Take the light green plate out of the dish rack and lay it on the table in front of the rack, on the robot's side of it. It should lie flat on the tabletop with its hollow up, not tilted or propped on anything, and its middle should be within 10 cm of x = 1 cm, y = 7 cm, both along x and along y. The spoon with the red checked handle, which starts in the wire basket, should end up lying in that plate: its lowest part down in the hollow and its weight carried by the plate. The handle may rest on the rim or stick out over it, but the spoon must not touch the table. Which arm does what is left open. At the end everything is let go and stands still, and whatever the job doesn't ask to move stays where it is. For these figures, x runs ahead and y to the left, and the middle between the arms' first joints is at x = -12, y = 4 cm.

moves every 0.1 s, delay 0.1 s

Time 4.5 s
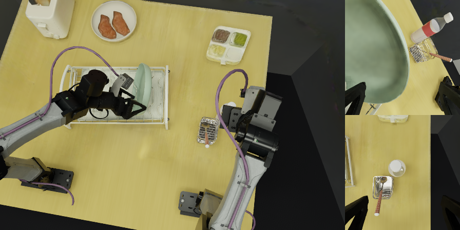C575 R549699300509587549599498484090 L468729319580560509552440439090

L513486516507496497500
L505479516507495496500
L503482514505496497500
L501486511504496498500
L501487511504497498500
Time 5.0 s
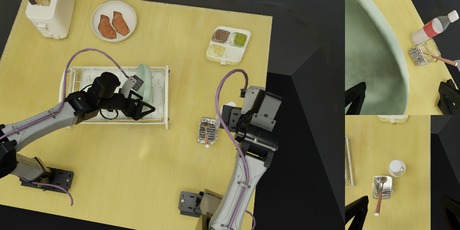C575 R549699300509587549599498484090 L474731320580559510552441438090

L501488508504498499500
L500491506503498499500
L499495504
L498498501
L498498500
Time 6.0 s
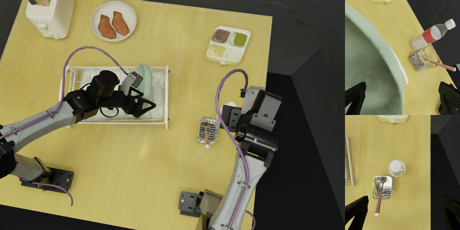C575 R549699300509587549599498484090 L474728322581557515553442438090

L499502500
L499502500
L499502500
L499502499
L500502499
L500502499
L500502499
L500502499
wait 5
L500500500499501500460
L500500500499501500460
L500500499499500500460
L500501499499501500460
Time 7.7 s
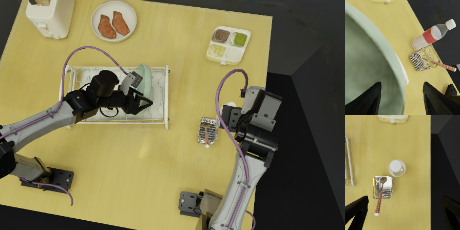C575 R549699300509587549599498484090 L474728323580557515553442438046

L500500499499501500460
L500501499500501500478
L500501499500500500493
L500501499500500500493
L500501499500500500493
L498499500500500498493
L495498500500500496493
L490495499500500492493
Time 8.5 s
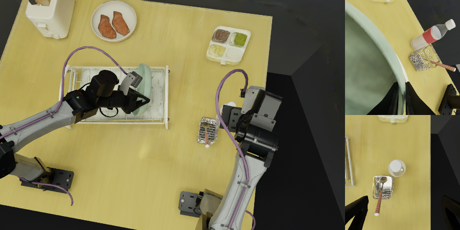C575 R549699300509587549599498484090 L474728323581557515552442438008

L487493499500500489493
L485492499500501487493
L486492499499501486493
L488490499500501486494
L490488499500501487494
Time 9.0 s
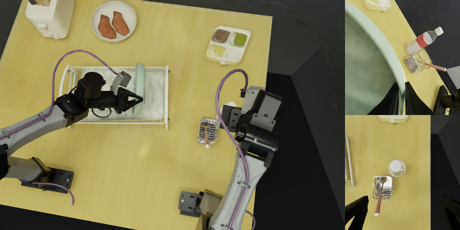C575 R549699300509587549599498484090 L468725323588545515544434439007

L495484499500502489494
L499479499500502491494
L507474498501502494494
L513468497502502496494
L519459495502502500494
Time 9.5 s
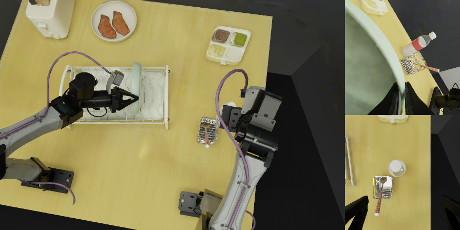C575 R549699300509587549599498484090 L465724324591539515540430441007

L523450494503502503494
L517443476505503509494
L508441460506503514494
L494447447505502521494
L481455444504499526494
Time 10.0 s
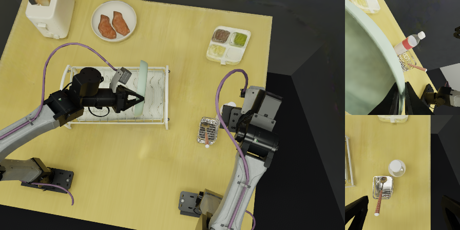C575 R549699300509587549599498484090 L471707316587547511544434439007

L474464445503497529494
L470472445503496532494
L467475446502495534494
L467476448502494534494
L472494470501493528494
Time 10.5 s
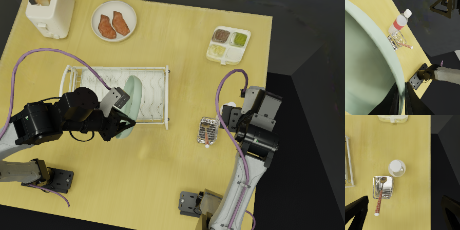C575 R549699300509587549599498484090 L468684290573568510556450434007

L474512491501492522494
L477522506501492517494
L486516509503493511494
L493507509503495506494
L497504508504496503494
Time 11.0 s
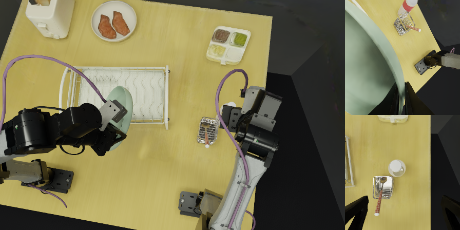C575 R549699300509587549599498484090 L462684283558581510566461436006

L499502506503497502494
L500500504
L501500502
hold
hold
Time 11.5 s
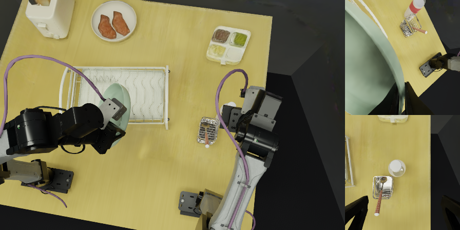C575 R549699300509587549599498484090 L461685285555582515569465437006

L501499499
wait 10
L503505497500502502495
L511524489500505507495
L520553476502511515495
L525586461504517524495
L522611449508522531495
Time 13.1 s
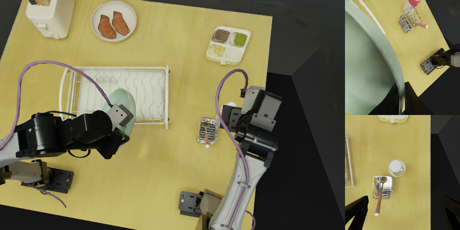C575 R549699300509587549599498484090 L464693279550586511568469433006

L509622443512526534495
L491623442516528533495
L473616447519530532495
L459604458520530529495
L453586472521527525495
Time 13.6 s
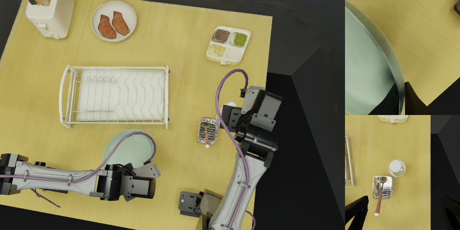C575 R549699300509587549599498484090 L462743252510599511542506410006

L455564486519523520495
L466540498515516514495
L480518507511509508495
L489505511509504505495
L490501513508502505495
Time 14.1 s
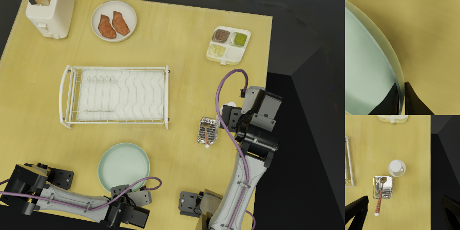C575 R549699300509587549599498484090 L451765242498597523517523404006

L487501512507502507495
L485501512507502508495
L485501512507502508495
L485501511506501508495
L487500508504501507495
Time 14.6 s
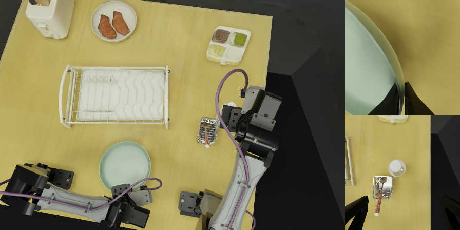C575 R549699300509587549599498484090 L451765244499596527516527405006

L490499505503501505495
L493499503502500503495
L497500501
hold
hold
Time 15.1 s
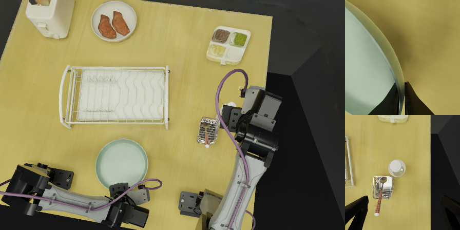C575 R549699300509587549599498484090 L448765246494595530513531406006

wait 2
L501503499
L501506499
L501507499
L501509499
L501511499
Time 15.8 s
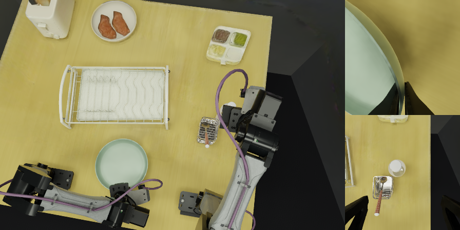C575 R549699300509587549599498484090 L448766246493595531513531406006

L501511499
L502511499
L502511499
L502510499
L502511499
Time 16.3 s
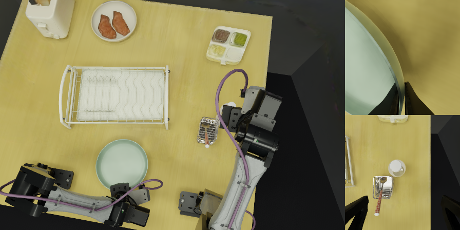C575 R549699300509587549599498484090 L448769246493595531513532406006

L502511499
L502511499
L502512498
L502513497498499498495
L502514496497499498495
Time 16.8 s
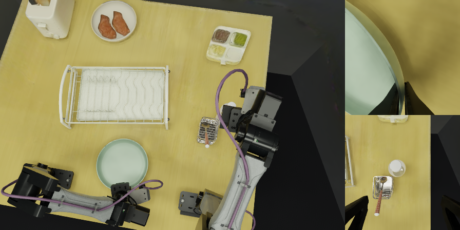C575 R549699300509587549599498484090 L448771247493594533513534407006

L500500500500500500495
L500500500
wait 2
L500500499500500500523
L500500499500500500523
L500496498499500500516
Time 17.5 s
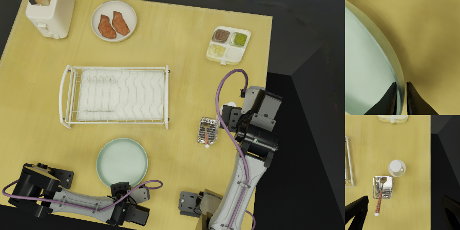C575 R549699300509587549599498484090 L447772248493594534512535407019

L501493497
L501482496
L501471495
L493459503
L483449512498500498500
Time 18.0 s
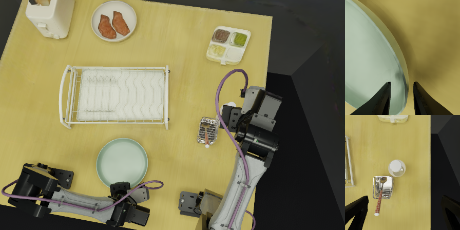C575 R549699300509587549599498484090 L447768248491593535511536408027

L471443524
L461444534
L454448540
L453450539500501503500
L453451538500502503500
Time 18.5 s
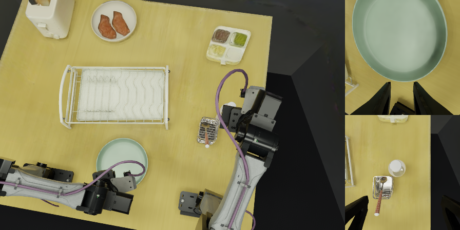C575 R549699300509587549599498484090 L437746258495594533515534407027

L453451537500502504500
L466467525500503504500
L480483512500503504500
L494494502500503502500
L500497499
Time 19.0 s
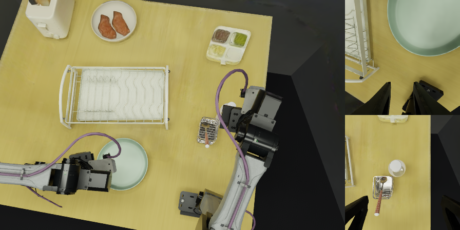C575 R549699300509587549599498484090 L424732270493594534514535407027

L502497499
L503498499
L503498499
L503498499
L503498499
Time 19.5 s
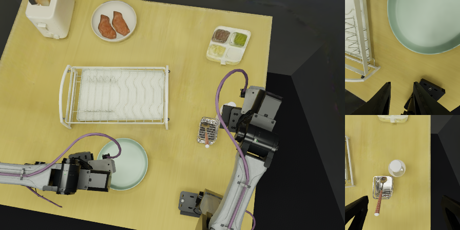C575 R549699300509587549599498484090 L424732270492593535512536407027

L502499499
L502499499
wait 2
R497503499500501501500
R491513495498502504500
R481527489496504509500
R470540482494506514500
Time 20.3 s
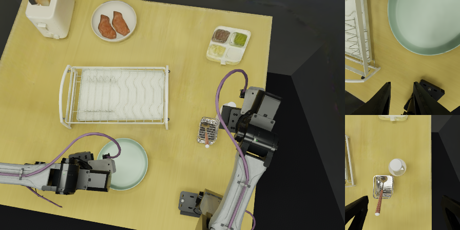C575 R548701299508588547599500483090 L424732270493594535513535407027

R463547477493509517500
R460551474492511518500
R461551473492513518500
R465548473492513517500
R472539477494512514500
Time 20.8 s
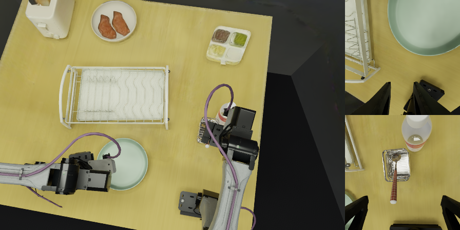C575 R534723288495594533595515473090 L424732270493594534513535407027

R480525485496510510500
R488511495499506507500
R493503500501504504500
R495501501501502503500
R496501499
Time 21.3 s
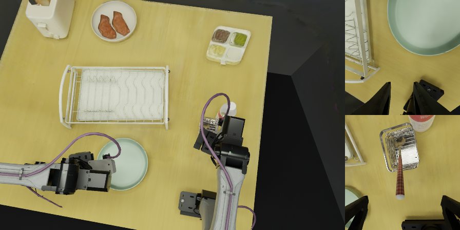C575 R529731283489595530590522463090 L424732270493594534513535407027

R495502498
R495502498
R496502498
R498500499
hold
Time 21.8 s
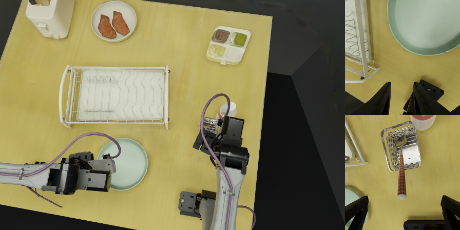C575 R528731283488595530590523462090 L424732270493594534513535407027

hold
hold
hold
R499508501500500500484
R497515503500500500484
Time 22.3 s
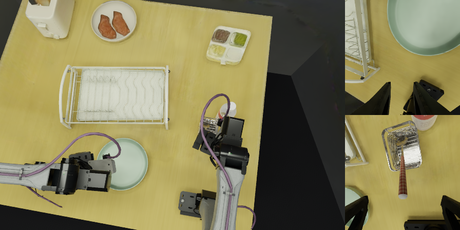C575 R528731283487595530590524462086 L424732270493594534513535407027

R496524506500500500465
R496524510501500500473
R497522512502500499487
R499517513
R500514512502501499488
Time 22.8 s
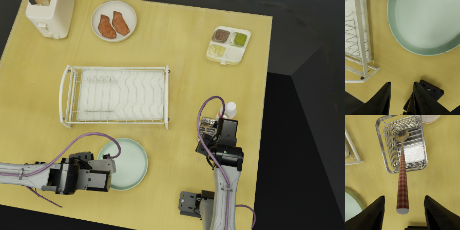C575 R526740283486595528590524463048 L424732270493594534513535407027

R502512511502501499488
R501511509501501498494
R501511507
R501510507
R503511506
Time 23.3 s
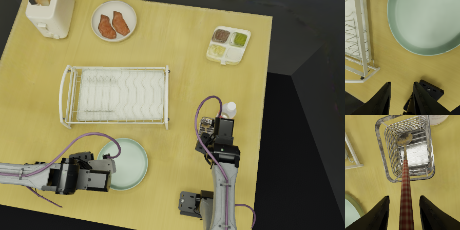C575 R525744286486594530590525464037 L424732270493594534513535407027

R503511506
R503508505
R503505504
R503502503
R503503502
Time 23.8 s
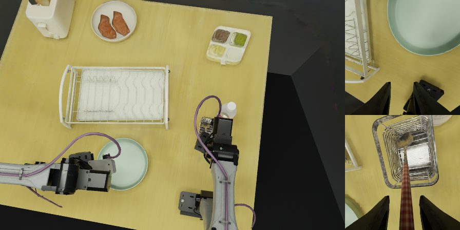C575 R524747287485594530590526464037 L424732270493594534513535407027

R503503501
R503503501
R503503500
R502502500
hold
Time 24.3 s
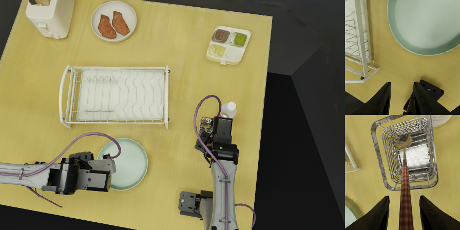C575 R525747287486594530590525463037 L424732270493594534513535407027

hold
hold
hold
hold
R500500500500500501464
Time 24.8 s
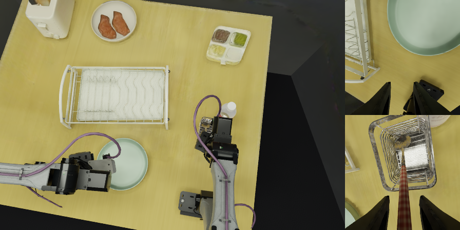C575 R525747287487595530590524463037 L424732270493594534513535407027

R500500500500500501464
R500500500500500501487
R500500500500500500490
R500500500500500500490
R500500500500500500490
R500492497
R499485494
R498467486504500500490
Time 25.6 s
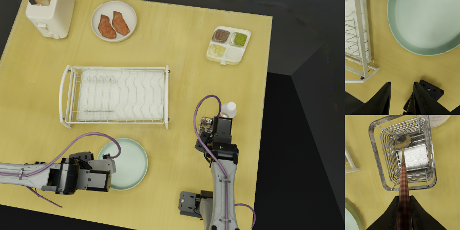C575 R525747287487595530590524463011 L424732270493594534513535407027

R498450480509500499490
R495437474516500498490
R493435470518500498490
R485446469519500498490
R479456471519500498490
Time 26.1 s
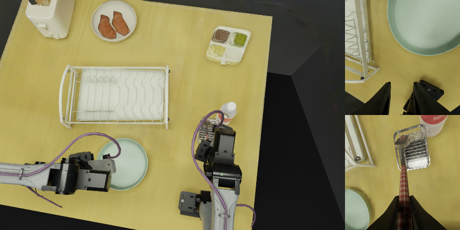C575 R523728280489587547591528469011 L424732270493594534513535407027

R485474481512502499490
R499484491507506500490
R509492501502510499490
R507493502502506499490
R505492502502504499490
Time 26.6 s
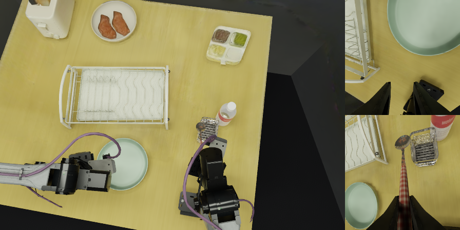C575 R518721274488581557592531475011 L424732270493594534513535407027

R503492502503503500490
R502492502503502500490
R501494502
R500496501
R500497501
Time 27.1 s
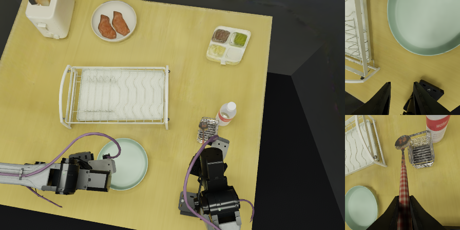C575 R519719274491580559591531472011 L424732270493594534513535407027

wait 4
R496500503501497500490
R487504508500490500490
R473510515500481501490
R457518521500470502490
R442527523501460503490
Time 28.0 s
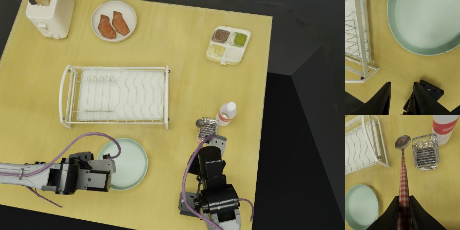C575 R517719275488579560592531477011 L424732270493594534513535407027

R430532520502451504490
R420532513506445506490
R416531504509441509490
R416531492511440512490
R421529481513441514490
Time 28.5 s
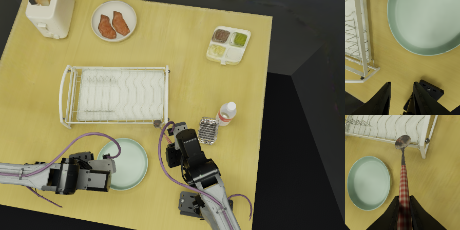C575 R490734282453580538587534536011 L424732270493594534513535407027

R427524472514444516490
R437519466514448517490
R450515465512455517490
R463510468510463516490
R475506475507473513490
